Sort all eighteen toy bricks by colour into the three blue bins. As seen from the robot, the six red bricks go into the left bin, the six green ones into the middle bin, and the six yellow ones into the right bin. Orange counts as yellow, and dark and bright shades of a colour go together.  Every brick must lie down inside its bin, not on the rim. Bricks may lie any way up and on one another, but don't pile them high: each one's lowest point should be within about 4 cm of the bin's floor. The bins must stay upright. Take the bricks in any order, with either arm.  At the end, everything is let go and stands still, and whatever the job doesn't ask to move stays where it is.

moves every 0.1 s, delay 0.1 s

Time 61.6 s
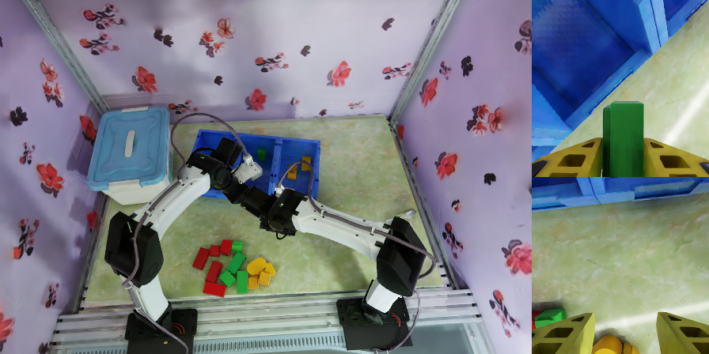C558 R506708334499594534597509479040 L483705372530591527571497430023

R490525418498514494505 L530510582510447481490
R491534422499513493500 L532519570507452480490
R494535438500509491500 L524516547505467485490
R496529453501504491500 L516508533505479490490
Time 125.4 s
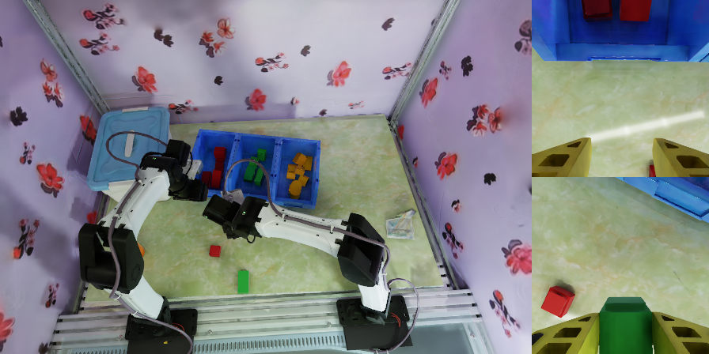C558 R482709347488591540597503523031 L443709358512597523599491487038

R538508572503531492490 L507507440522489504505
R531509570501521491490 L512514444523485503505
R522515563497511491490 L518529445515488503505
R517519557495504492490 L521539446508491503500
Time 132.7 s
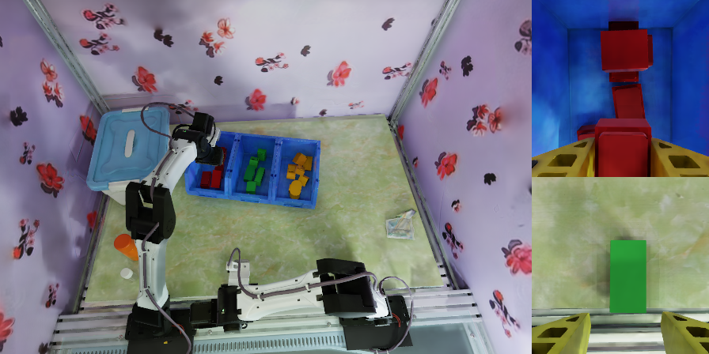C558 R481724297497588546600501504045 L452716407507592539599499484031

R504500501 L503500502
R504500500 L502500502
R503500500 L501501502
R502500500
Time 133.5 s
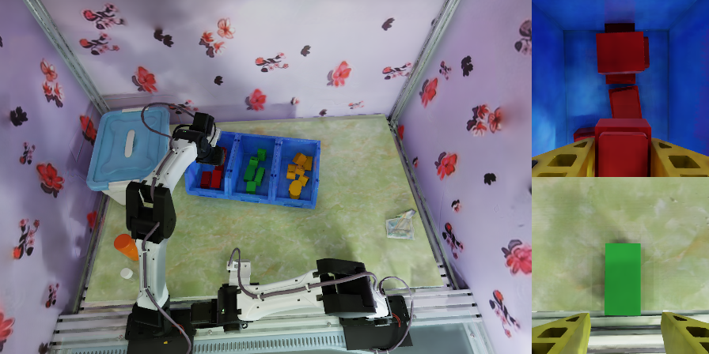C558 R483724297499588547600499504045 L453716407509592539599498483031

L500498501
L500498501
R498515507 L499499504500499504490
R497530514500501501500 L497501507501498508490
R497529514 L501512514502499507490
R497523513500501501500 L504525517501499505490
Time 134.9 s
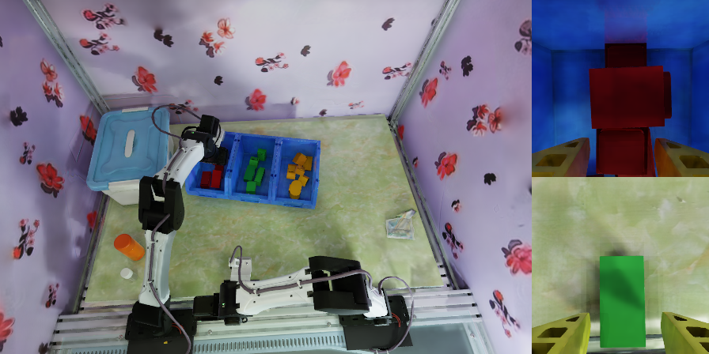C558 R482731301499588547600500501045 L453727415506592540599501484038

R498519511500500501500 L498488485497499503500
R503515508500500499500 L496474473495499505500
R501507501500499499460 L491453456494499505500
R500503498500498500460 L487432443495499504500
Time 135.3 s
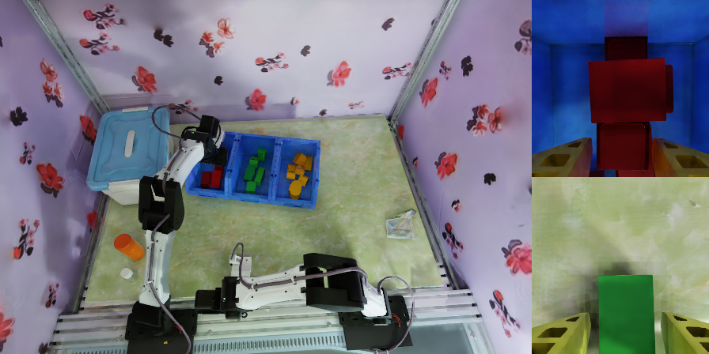C558 R482736305499588547600500501031 L453727412505593536599501484037

R500502497500499500470 L479414425494498503500
R501502497500499500470 L473410413492497502500
R505479499500499498470 L465417398488497503500
R510456502500500496490 L461428386483497504500
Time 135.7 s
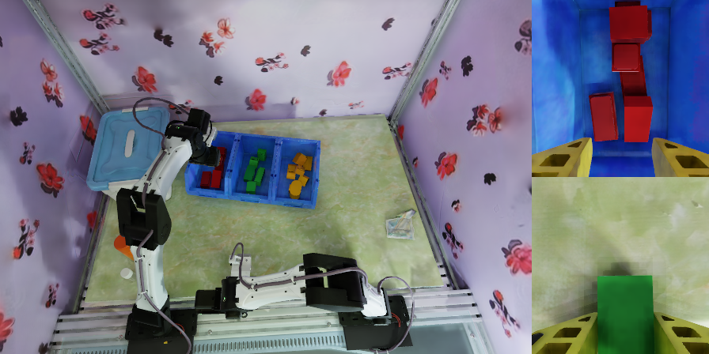C558 R482736305499588547600500501031 L449700393504594535599501484037

R508436513500498498490 L460441387482496503517
R502420525500496502490 L461448391484497502517
R495423549502495510490 L465470397488498502524
R489434566503494514490 L467488402490498502515
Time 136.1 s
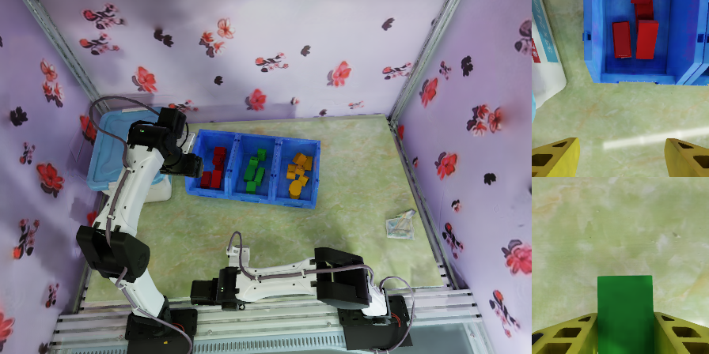C558 R481720312498588548600501502031 L438680366503596528599501488061

R492456577504494512490 L469515411492499502523
R489469581503494513490 L471530422495499502515
R489482579502493511490 L477545438493499502512
R488490579501492510490 L484549455492499502505
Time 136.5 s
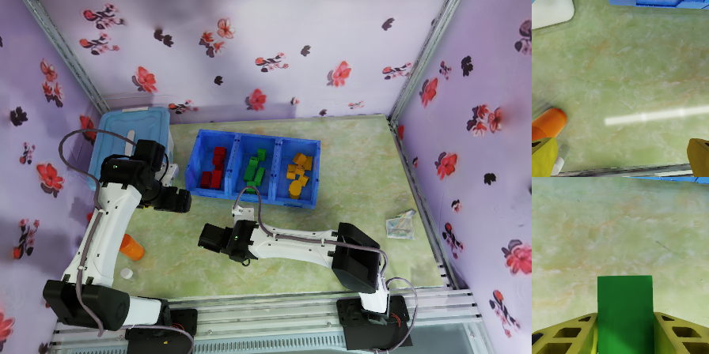C558 R484713340495586550600505500031 L430688340500598519600502490085

R487493579501492509490 L492538475494500501500
R487496580501492508490 L496527484496500501500
R489495579501492508490 L499511492
R490491580502492509490 L499504494
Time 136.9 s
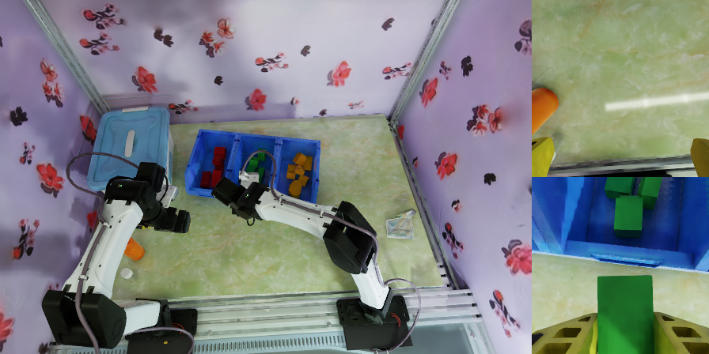C558 R487715367494586550600507500031 L428699335499599513600502491087

R495492575502494507490 L499502492
R499495569501495505490 L499502490
R497497551500496504490 L498502488
R495500533500497504490 L498502488
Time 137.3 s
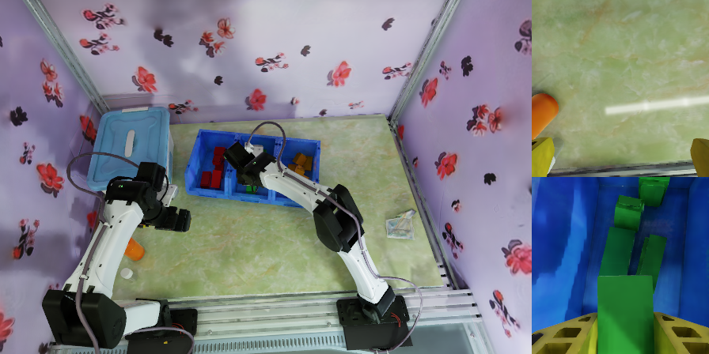C558 R489715393493585553600509499031 L428698336500599514600502491087

R491499512499496504490 L498502488
R487496502499496505490 L498502488
R485493499499496505490 L499500490
R485492500499496506490 L499499493
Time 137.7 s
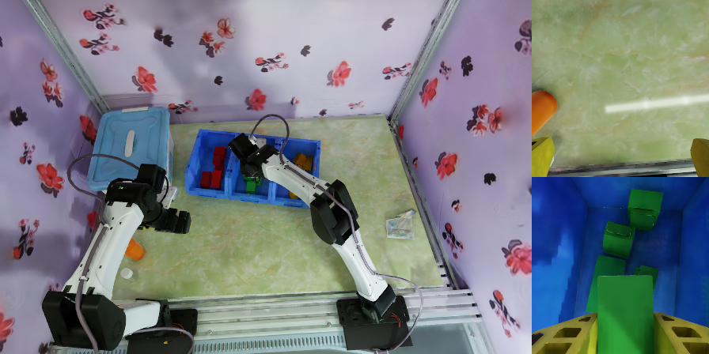C558 R491716397494585552600508498031 L428699335500599514600502491087

R485493499499496506490 L499499496
R485494498499496505490 L499501496
R488495499500497504490 L499501497
R491496499500498503490 L500501497
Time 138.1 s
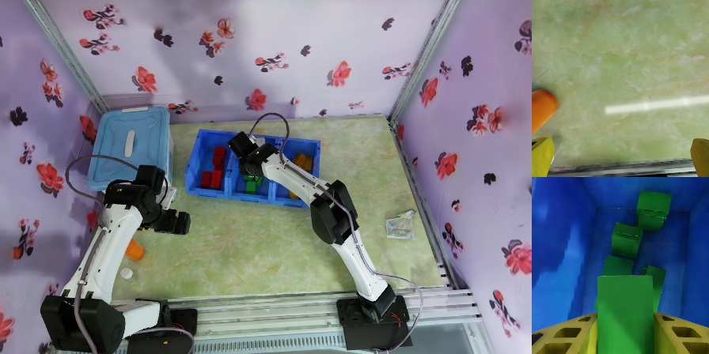C558 R489715397490585552599511500031 L428699334500599514600502491087

R494499498 L500501498
R495499499
R497499500
R499499501
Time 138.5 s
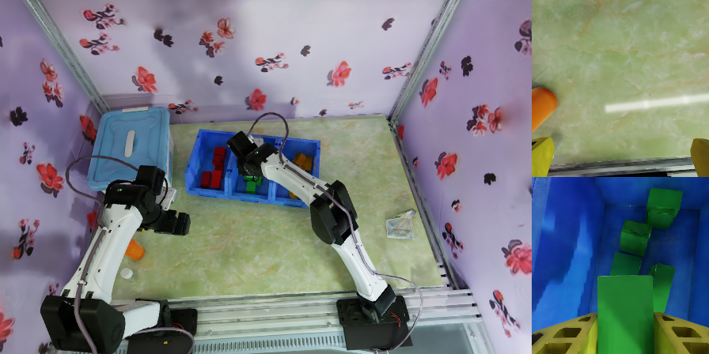C558 R487715396488585551599513501031 L428699334499599513600502491087

hold
hold
R501499502
R501499502
hold
hold
R500499502
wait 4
R498504510503500502490
R495508519505500504490
R495520523504500503490
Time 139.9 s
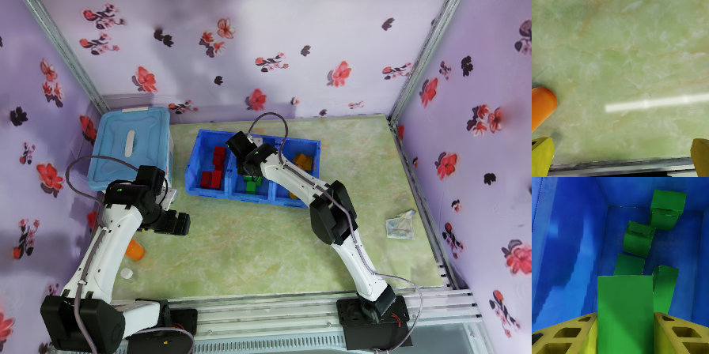C558 R486715398487584553599515502031 L428699334499599513600502491087

R499530524
R503531522500500501490
R503525518499500501490
R501512513
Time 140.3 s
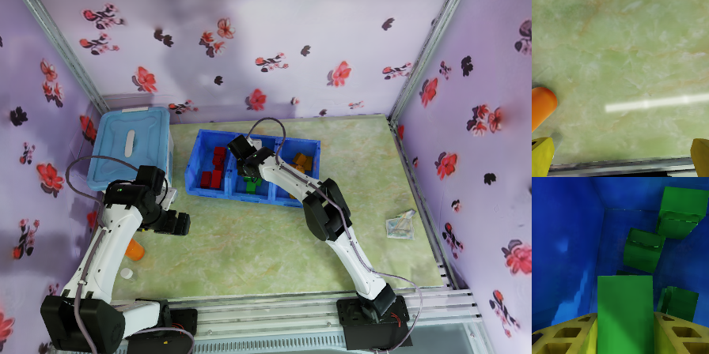C558 R487727403488585552599513501031 L428699334499599513600502491087

R498503509
R498498501500499501514
R500498497499499499507
R500499497499499499506
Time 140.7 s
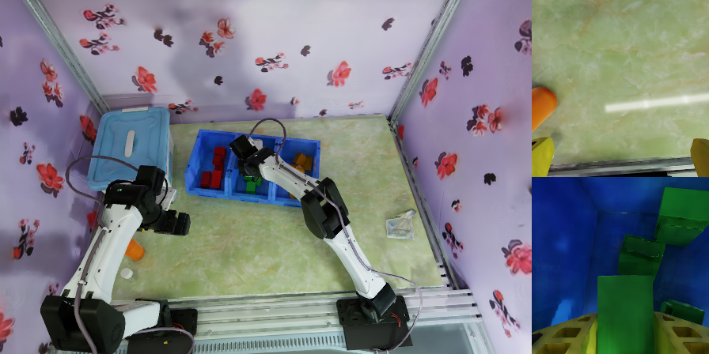C558 R486727405487584553599514501040 L428699334499599513600502491087

R501500496
R505490485497500497500
R507480473495500496500
R511462462495500495500
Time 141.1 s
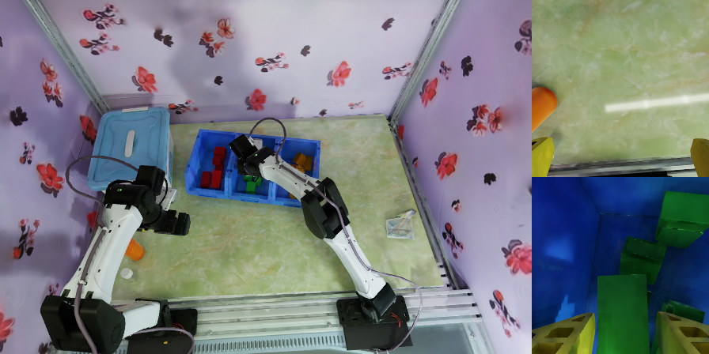C558 R487728404488585552599513501038 L428699334499599513600502491087

R512442454496499496500
R524424451495498497500
R537417453494497497500
R554428449492496497500
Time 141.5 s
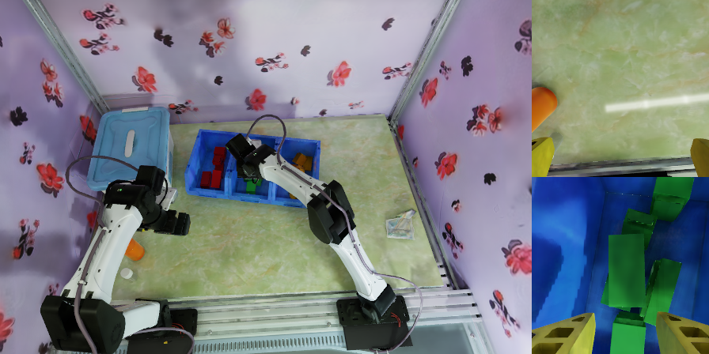C558 R489711393488586549599511504038 L428699334499599513600502491087

R566446444489494497500
R576469438487493495500
R577481437487492496500
R575491432486491495514
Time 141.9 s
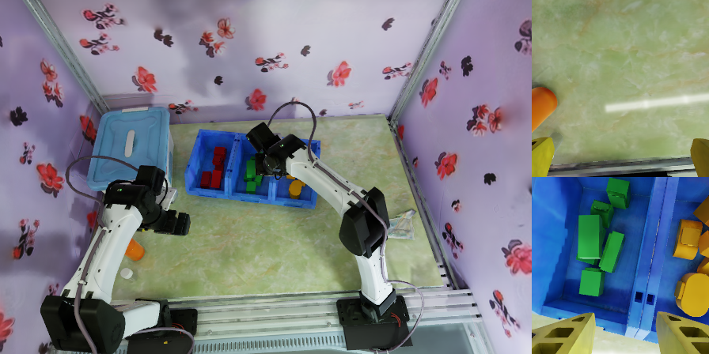C558 R510697380489590542599508507038 L428699334499599513600502491087

R573495429486490495514
R572497428486490495520
R572499426486489495513
R572500426486489495519
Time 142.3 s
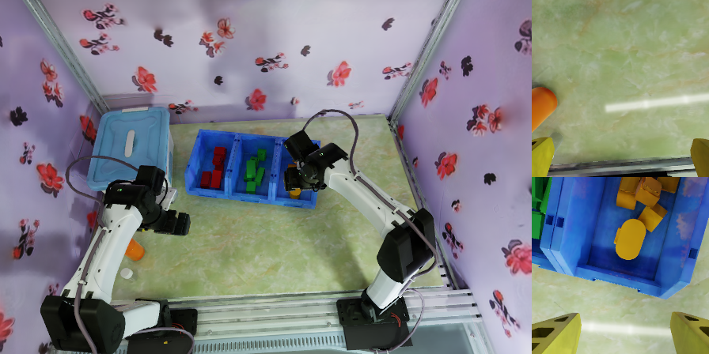C558 R534695364493595532599504512063 L428699334499599513600502491087

R571503425485488495513
R566510434486489494519
R562517441487489494513
R545520455487493496507
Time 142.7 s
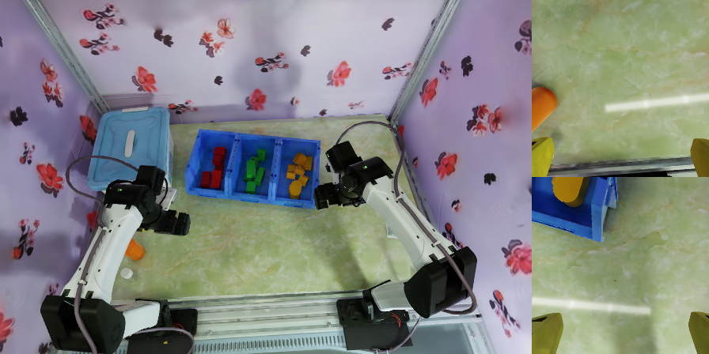C558 R557696349497597524599498517088 L428699334499599513600502491087

R531518465489497498500
R514512474491497500500
R505508478494497501500
R501504480495498502500
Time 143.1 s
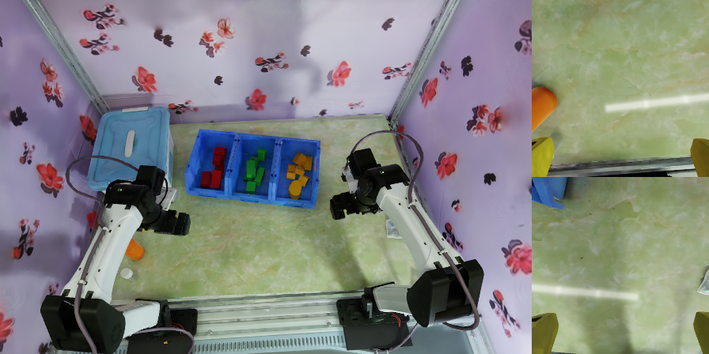C558 R565700346501598518598496519088 L428699334499599513600502491087

R500504480495499502500
R500504481496499502500
R500503481496500502500
R500502483496500502500
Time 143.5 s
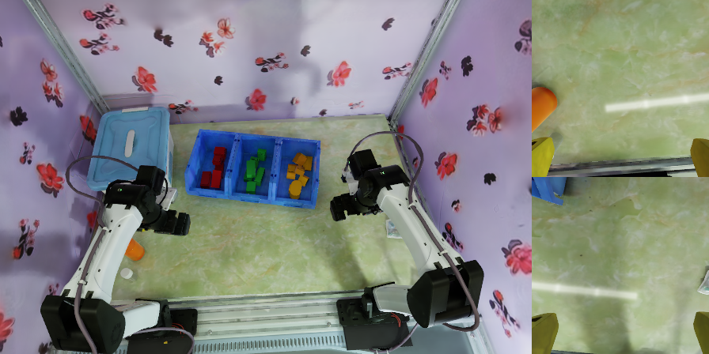C558 R565700344500599517598497520088 L428699334499599513600502491087

R500500488497500501500
R500501493
R500502496
R500501498
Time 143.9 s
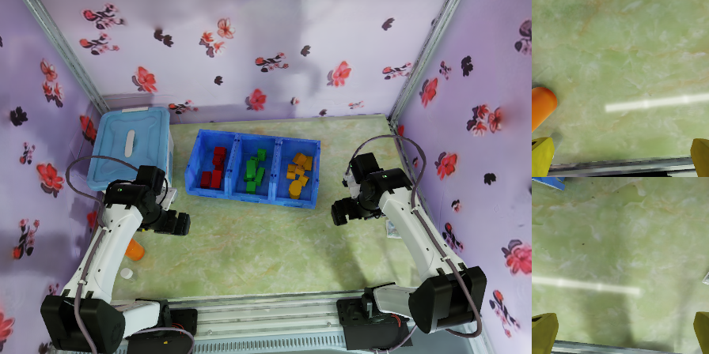C558 R566700341499599514598498520088 L428699334499599513600502491087

hold
hold
hold
hold
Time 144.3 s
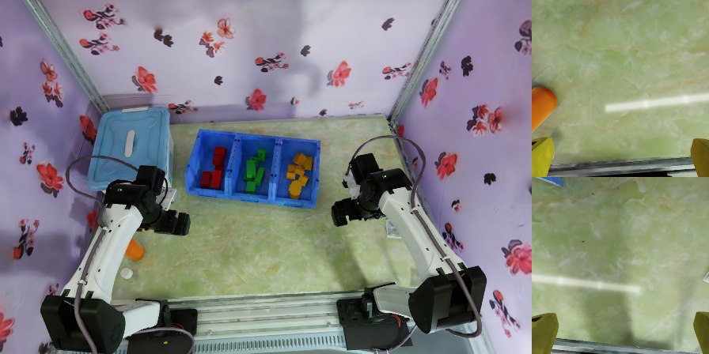C558 R566701341499599514598498520088 L428699334499599513600502491087

hold
hold
hold
hold
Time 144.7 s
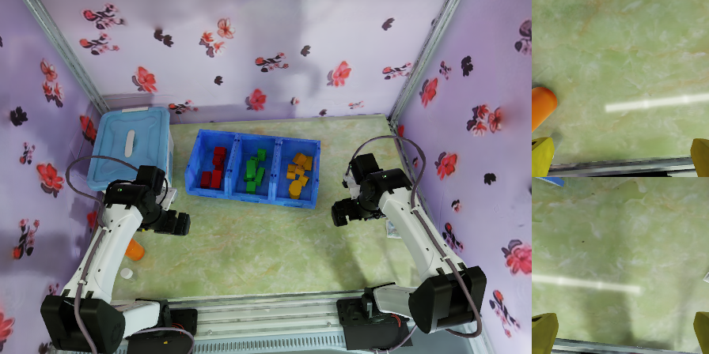C558 R566701341499599514598498520088 L428699334499599513600502491087

hold
hold
hold
hold
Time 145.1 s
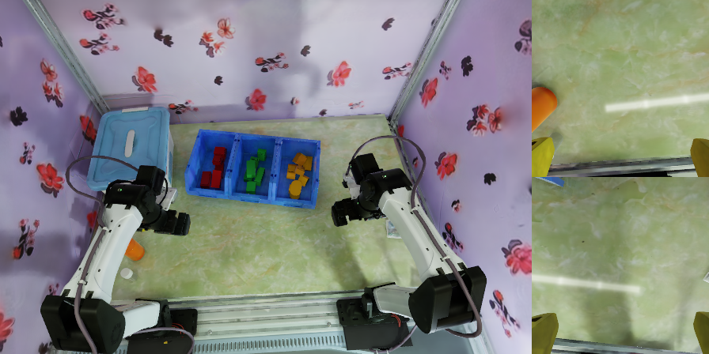C558 R566701341499599514598498520088 L428699334499599513600502491087

hold
hold
hold
hold
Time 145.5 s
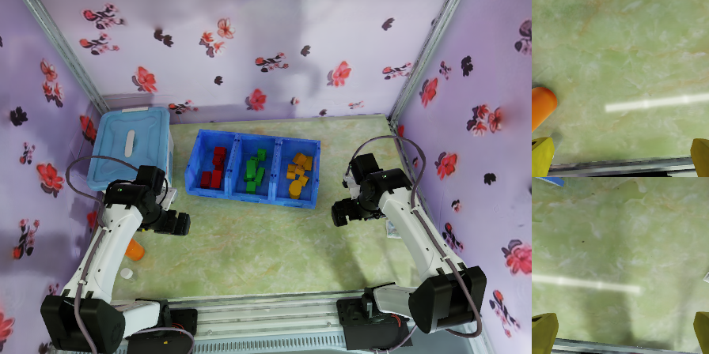C558 R566701341499599514598498520088 L428699334499599513600502491087

done
